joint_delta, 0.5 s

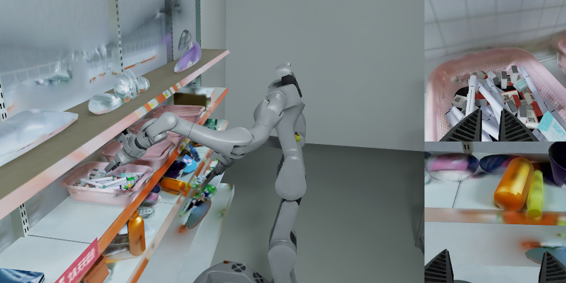R joints -103 0 0 -130 0 -56 0, 284 -226 -230, 65 0 -76, 0 -100 0, 119. L joints 38 73 10 -85 -46 55 -40, 543 476 142, 72 -27 -64, -36 -93 -1, 24. Base. Camera -173 1832 803, 19 -92 -34, -98 -20 0

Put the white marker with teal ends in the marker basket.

L411467581597572473454501 B500500500
